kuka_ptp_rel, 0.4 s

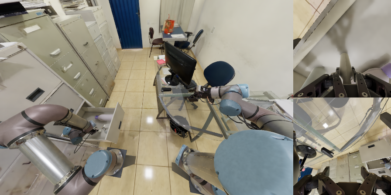R joints 59 -94 126 -120 -40 -91, 516 -218 227, 38 67 -64, -87 50 0, 87. L joints 146 -28 114 -172 -114 98, 252 731 -254, 32 -27 -91, 64 76 0, 36. Camera 57 26 771, 58 12 -80, 13 -99 -5

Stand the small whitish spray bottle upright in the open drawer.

R: GRIP(87.5)
L: PTP_REL {A1 0.07, A2 0.35, A3 -0.15, A4 -0.16, A5 0.00, A6 0.07}
L: GRIP(0.0)
